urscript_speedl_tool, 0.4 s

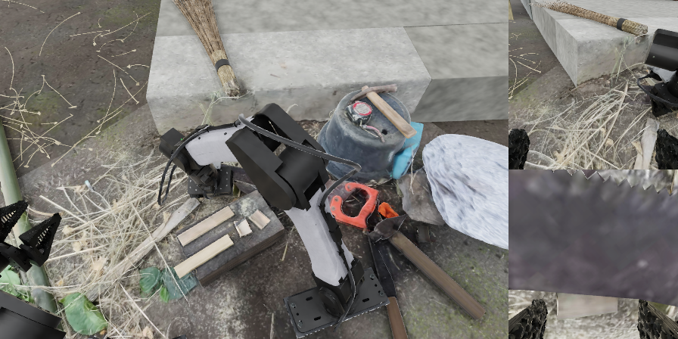R -98 755 442, 12 97 22, 99 -12 -2, 59. L -396 548 274, 37 17 91, 93 -6 -37, 81. Camera 795, 0 83 56, 100 0 0

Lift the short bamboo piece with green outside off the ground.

speedl(in_tool([0.001, 0.000, 0.000, 0.00, 0.00, 0.00]), a=5) # right
rq_move(93) # right
speedl(in_tool([0.000, 0.000, 0.000, 0.00, 0.00, 0.00]), a=5) # left
rq_move(34) # left
